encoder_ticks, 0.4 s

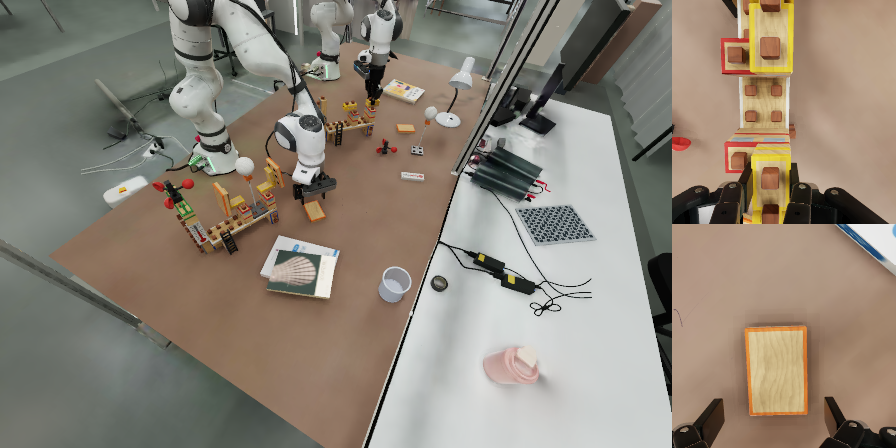R joints 17 15 -21 -137 13 149 25, 498 -563 60, 0 0 -100, -62 -79 0, 85. L joints -45 24 -1 -102 3 125 83, 467 70 171, 0 0 -100, -78 63 0, 32. Camera 865 -1173 860, -23 55 -80, 89 46 6
2241,2213,1814,488,2193,3747,2335,85,1541,2321,2032,886,2078,3471,2992,32

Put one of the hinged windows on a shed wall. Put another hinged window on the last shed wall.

2241,2213,1814,488,2193,3747,2335,85,1541,2321,2032,886,2078,3473,2992,45
